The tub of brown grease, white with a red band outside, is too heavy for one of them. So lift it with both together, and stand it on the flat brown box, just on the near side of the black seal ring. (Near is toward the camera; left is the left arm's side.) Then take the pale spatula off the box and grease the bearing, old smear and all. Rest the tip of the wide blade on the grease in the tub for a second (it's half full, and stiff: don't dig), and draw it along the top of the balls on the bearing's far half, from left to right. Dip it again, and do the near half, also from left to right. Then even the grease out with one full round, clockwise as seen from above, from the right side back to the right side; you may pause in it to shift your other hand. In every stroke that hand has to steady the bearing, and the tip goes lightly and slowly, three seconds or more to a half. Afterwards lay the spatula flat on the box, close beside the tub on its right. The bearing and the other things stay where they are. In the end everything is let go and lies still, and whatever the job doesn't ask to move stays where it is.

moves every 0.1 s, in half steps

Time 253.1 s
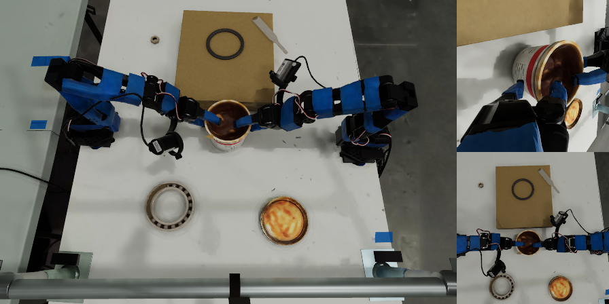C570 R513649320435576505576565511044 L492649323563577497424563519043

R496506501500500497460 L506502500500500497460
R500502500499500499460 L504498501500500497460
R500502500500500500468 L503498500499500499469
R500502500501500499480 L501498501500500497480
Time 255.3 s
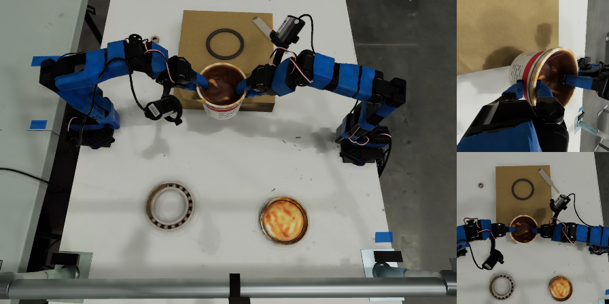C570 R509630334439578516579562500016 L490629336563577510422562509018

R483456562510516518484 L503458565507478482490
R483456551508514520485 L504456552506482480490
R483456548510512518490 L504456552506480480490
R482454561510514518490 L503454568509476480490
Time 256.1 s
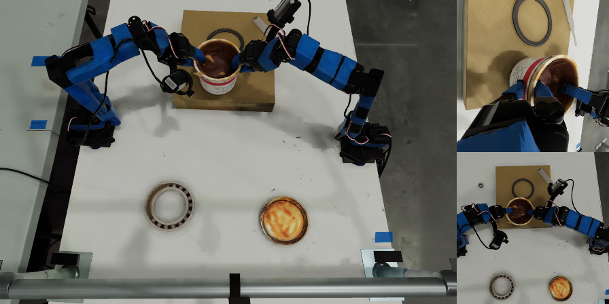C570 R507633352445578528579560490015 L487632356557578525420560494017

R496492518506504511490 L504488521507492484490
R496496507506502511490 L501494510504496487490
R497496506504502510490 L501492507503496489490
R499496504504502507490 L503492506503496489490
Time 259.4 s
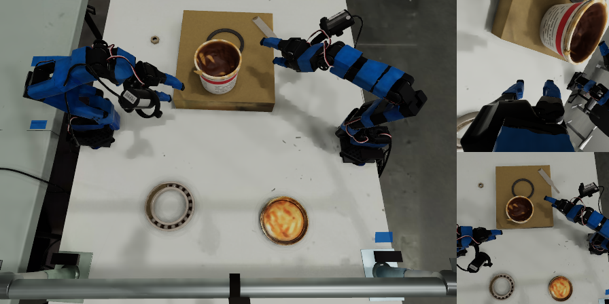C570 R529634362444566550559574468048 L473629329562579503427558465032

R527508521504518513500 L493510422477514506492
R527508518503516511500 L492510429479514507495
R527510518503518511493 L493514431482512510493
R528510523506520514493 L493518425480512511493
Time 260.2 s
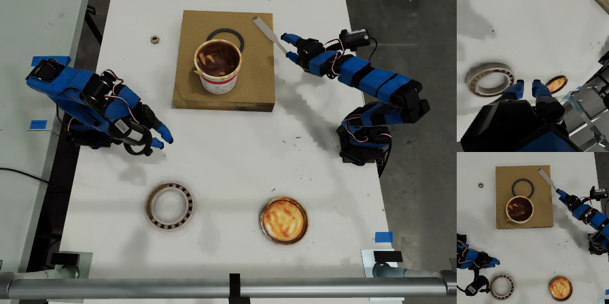C570 R540638370448552568535585461038 L471634303552581474418539458016

R521518516508514511500 L493522448490506513495
R523528520513516516500 L494524435486502514500
R520528511506512508500 L493520450491504511500
R510542504507506507500 L494518449491502511500
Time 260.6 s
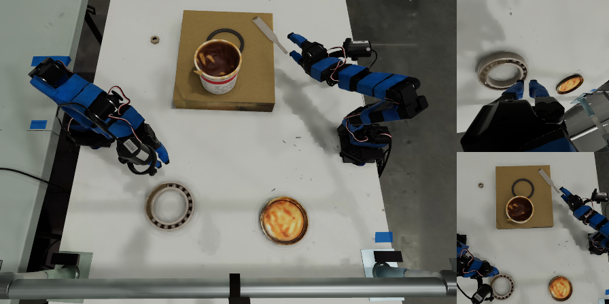C570 R543640373449539577522592468038 L470638294545584468415528455012

R503548506520504514500 L494522435489498514500
R506550500507502504500 L493520450494502511500
R504546496501500501500 L493518450494500511495
R500534500510500507500 L494520438489496514495
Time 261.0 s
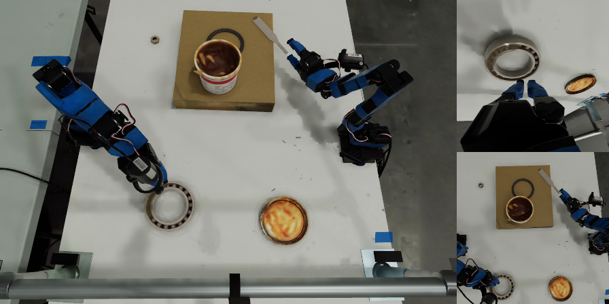C570 R544647374448527581515596477038 L469641283539585464415517450008

R500534497504500501500 L493520450494500511500
R500518497 L493518459496498510500
L494516455493496510500
L493518456496498510500
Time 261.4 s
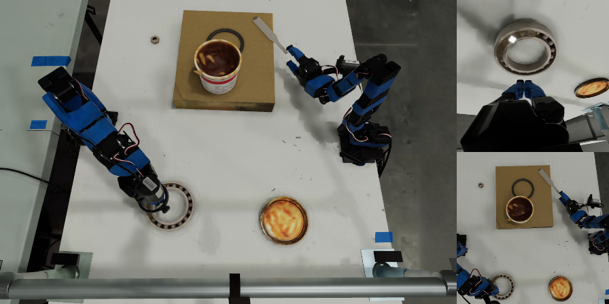C570 R544651373448528581515596477038 L469644275534586462416509446005

L493514465497498508500
L494510477
L494510480499500504494
L494510480499500504494
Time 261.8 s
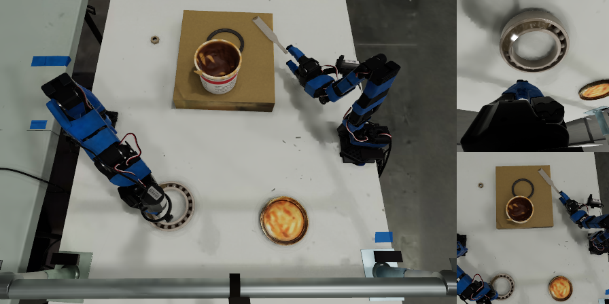C570 R544650373448527581515596477038 L469645271532586460418505443000

L492512480500500506500
L493512482
L493510482499500504500
L493510482499500504500
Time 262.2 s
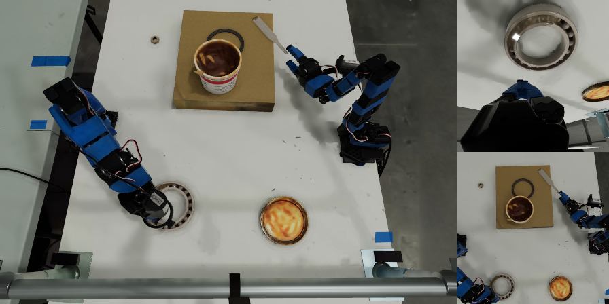C570 R544650373448527581515596477038 L469646268532586459419502441000

L494510483
L494508489
L494506494
L494504494
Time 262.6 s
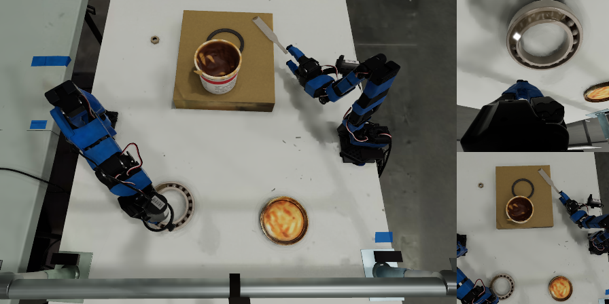C570 R544650373448527581515596477038 L469646267531586459419501441000

L493506496
L494506497
L493506496
L496506499
L499504499
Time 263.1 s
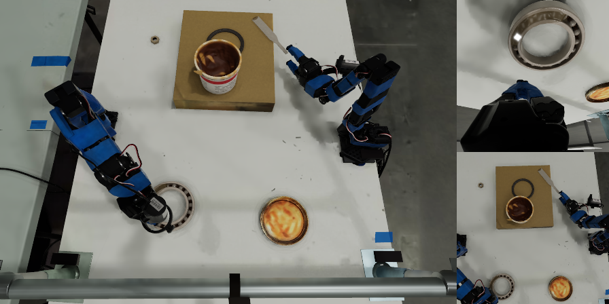C570 R544650373448527581515596477038 L468646266531586459419501442000

hold
hold
hold
hold
R491500514508500506493
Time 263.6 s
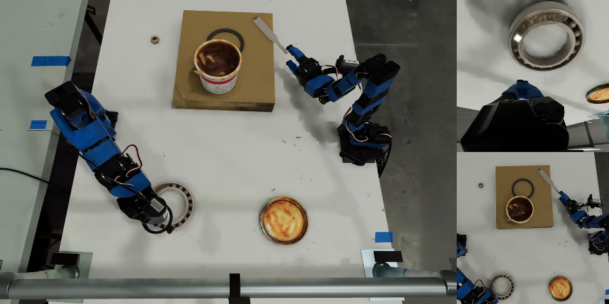C570 R544650374447525581514597479037 L468647266530586459419501442000

R483500528518500513493
R480502531518500513487
R482502530516500510491
R490494518511500506480
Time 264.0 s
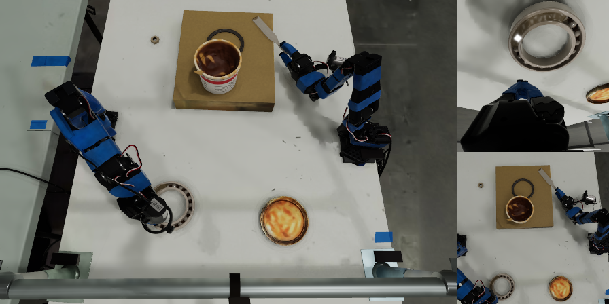C570 R540649380446510584506599491022 L468647266530586459419501442000

R499490504506500503484
R501488499503500503481
R501488499501500501490
R501494499
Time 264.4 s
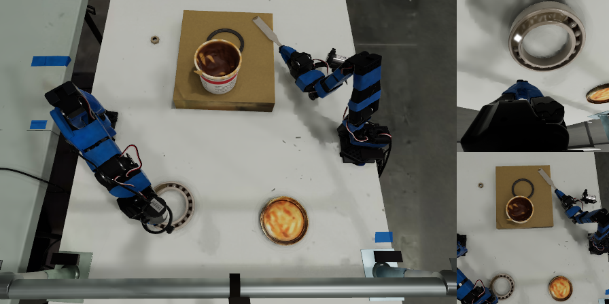C570 R540647380446506584503600495003 L468647266530586459419501442000

R501496499
R500480500496500499500
R500464500494500497498
R500438500494500497498
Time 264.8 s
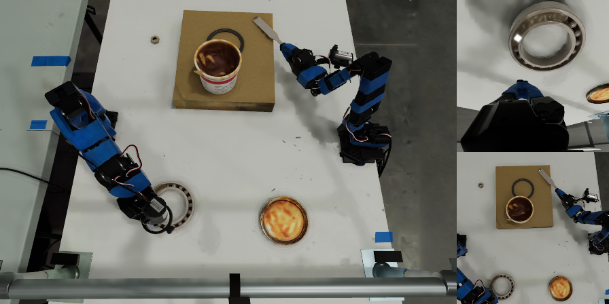C570 R540644380446512583507599490003 L468647266530586459419501442000

R500416500494500497498
R500420500
R501434499501500501498
R501466499
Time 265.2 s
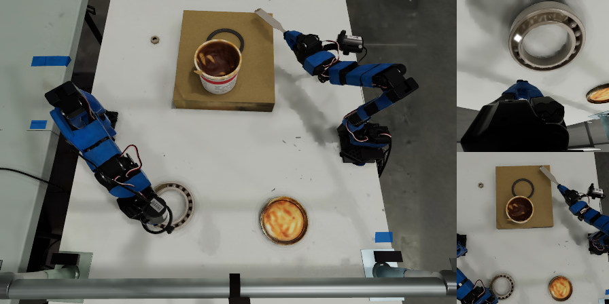C570 R540633380447518583510598485003 L468647266530586459419501442000

R500478500
R499490501
R500492500
R500494500
R500494500
R500494500
R500496500
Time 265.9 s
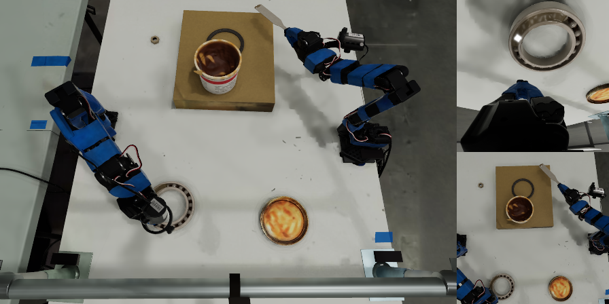C570 R540631380447517583509599486003 L468647266530586459419501442000

hold
hold
R496482490499496499498
R490468479496492496498
R482440462493486496498
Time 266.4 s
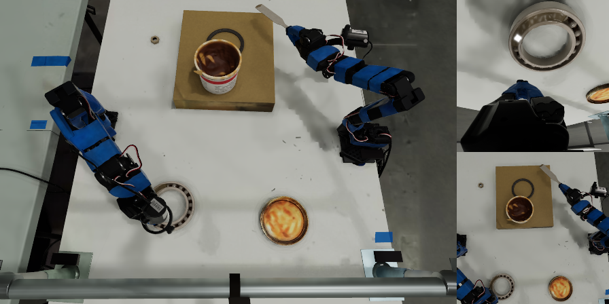C570 R540628378446522581512598482003 L468647266530586459419501442000

R473420448490480493498
R466410435493474493498
R462418431492470492498
R459440433490470490498
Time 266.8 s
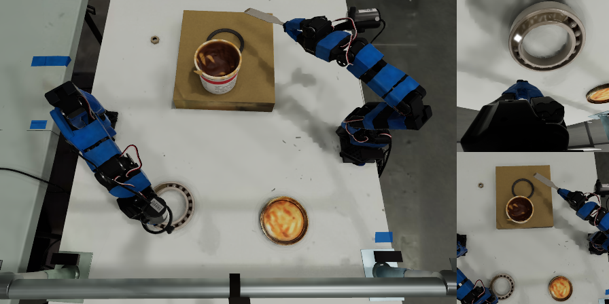C570 R533612366435533568523594476003 L468647266530586459419501442000

R460454438492470492498
R470474456493478493498
R466484455493476490498
R458488446490472487498
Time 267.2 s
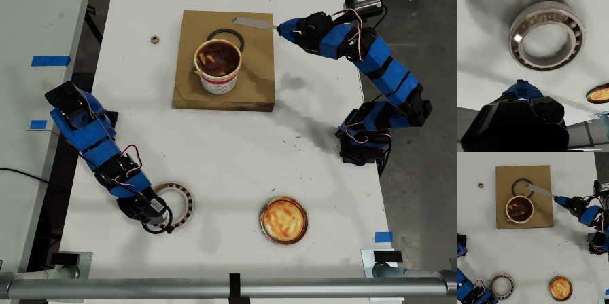C570 R527605356426540555532592476003 L468647266530586459419501442000

R468490459494478492498
R466498463493480487498
R456504456489476480498
R448518467486478475498
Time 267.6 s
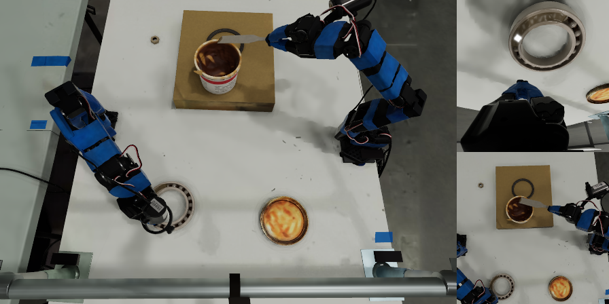C570 R520604348423550541544587477003 L468647266530586459419501442000

R451532487484486470498
R470528499489494477498
R477526503493496484498
R480530506493498484498
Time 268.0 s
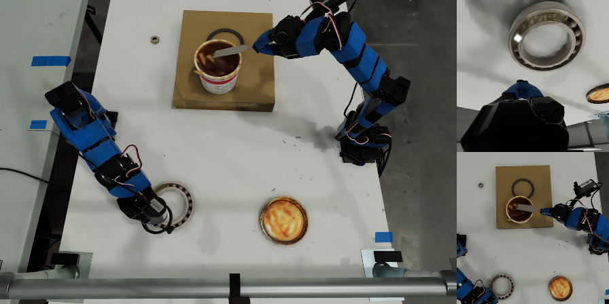C570 R515608348430562534556578473003 L468647266530586459419501442000

R480532506492498483498
R483530503493498484498
R489518500497498492498
R493518499497498494498
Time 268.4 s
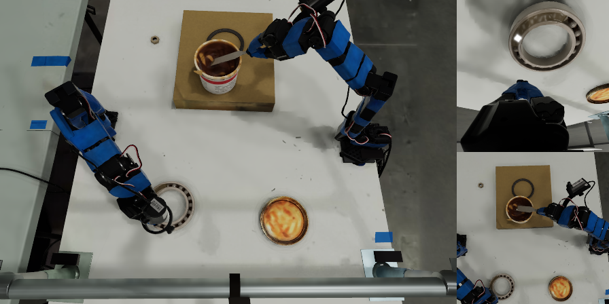C570 R512613349435569532562573470003 L468647266530586459419501442000

R494520497497498494498
R494524497497498494498
R494522497
R496522496497498494498
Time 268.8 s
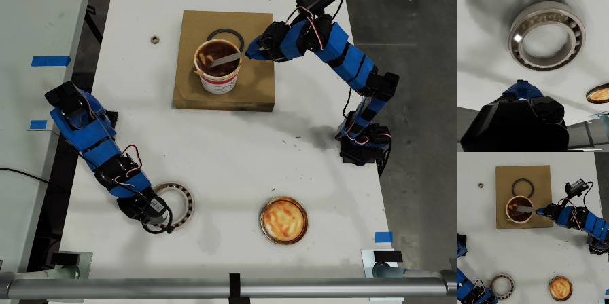C570 R512615349435569532562572470003 L468647266530586459419501442000

R497520497496498493498
R497518497497498494498
R497516497497498494498
R499516496497498494498
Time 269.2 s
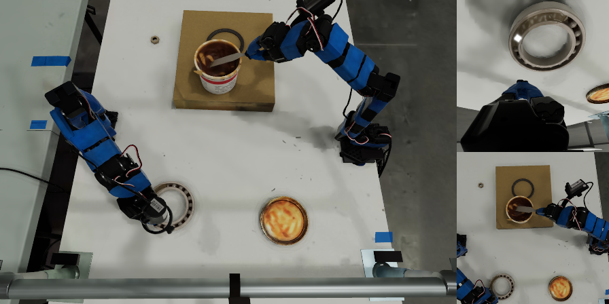C570 R512615349435569532562573470003 L468647266530586459419501442000

R499514496497498494498
R499514496497498494498
R497514497497498494498
R497512497
R497510497
